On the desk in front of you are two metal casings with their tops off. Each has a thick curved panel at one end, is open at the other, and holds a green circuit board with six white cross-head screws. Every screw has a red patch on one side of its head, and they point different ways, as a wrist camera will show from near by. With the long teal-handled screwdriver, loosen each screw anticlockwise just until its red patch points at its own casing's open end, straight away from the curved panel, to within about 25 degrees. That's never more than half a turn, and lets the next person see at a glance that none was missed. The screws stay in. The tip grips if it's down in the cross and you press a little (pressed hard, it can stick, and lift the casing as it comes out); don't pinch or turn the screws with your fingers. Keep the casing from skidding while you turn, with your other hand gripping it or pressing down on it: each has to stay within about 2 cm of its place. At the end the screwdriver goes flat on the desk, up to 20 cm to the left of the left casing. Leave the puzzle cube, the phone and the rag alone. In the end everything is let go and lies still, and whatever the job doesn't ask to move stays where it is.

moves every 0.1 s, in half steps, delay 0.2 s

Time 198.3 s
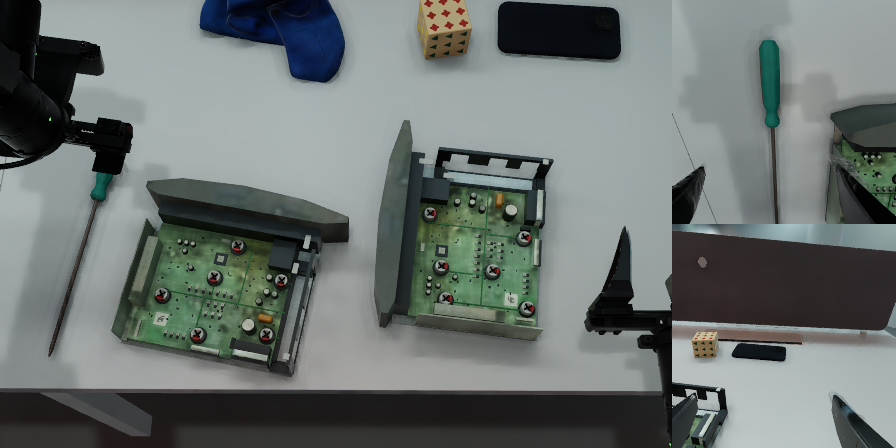C567 R575667319503501600600495497087 L429684343503599514599500483087

hold
hold
hold
hold
hold
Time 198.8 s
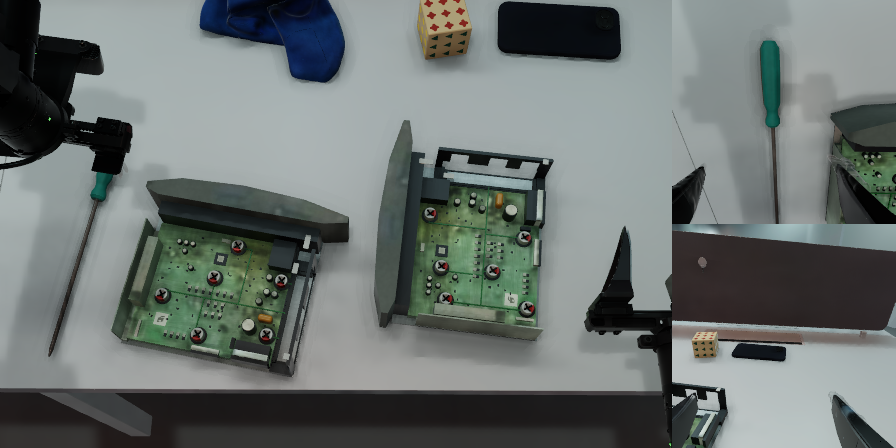C567 R575667319503501600600495497087 L429683343503599514599500483087

hold
hold
hold
hold
hold
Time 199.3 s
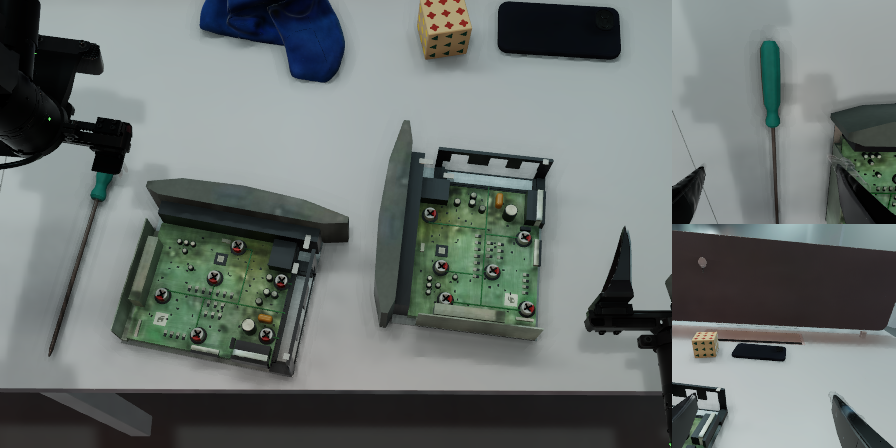C567 R575667319503501600600495497087 L429683343503599514599500483087

hold
hold
hold
hold
hold
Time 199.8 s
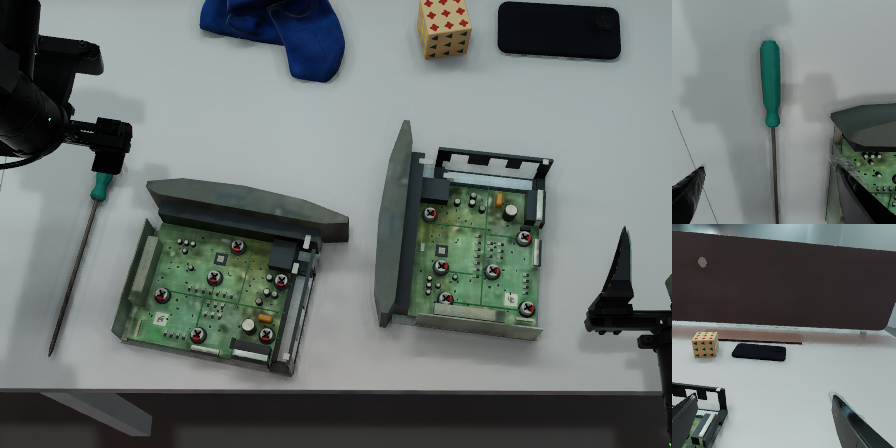C567 R575667319503501600600495497087 L429683343503599514599500483087

done
